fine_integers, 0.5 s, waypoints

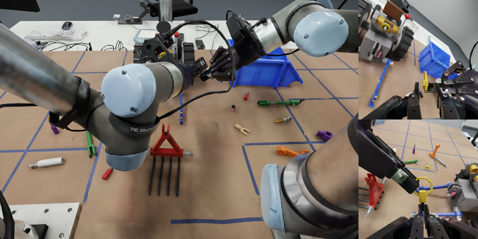R 401 -109 221, 9 76 -64, 98 3 18, 5. L 374 -70 249, 81 -42 -40, -8 -77 64, 27. Camera -127 -1 562, 71 -5 -70, -5 -100 1
40078,-10856,22065,-16461,-18467,-9513,515,37449,-6967,24854,21802,3141,11649,2660

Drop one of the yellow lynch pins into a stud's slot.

40089,-10875,22064,-16471,-18459,-9536,0,38809,-7693,24173,21896,3133,11613,24
